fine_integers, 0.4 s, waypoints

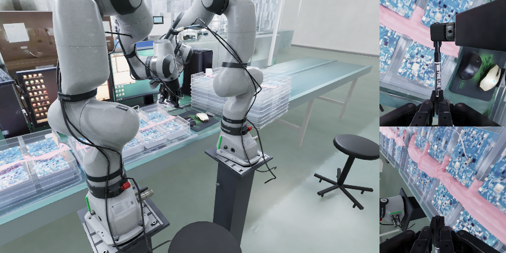R 398 -149 193, -30 66 -69, 39 -58 -72, 10. L 306 -188 188, 12 -28 -95, 43 -85 30, 8. Camera -581 424 647, 69 -54 -48, -62 -79 1
39768,-14863,19348,-22517,-6300,1551,974,30621,-18790,18812,27622,6491,716,784

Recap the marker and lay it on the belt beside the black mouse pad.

38083,-15724,19158,-22556,-6283,1586,0,30758,-18620,18789,27628,6633,734,37
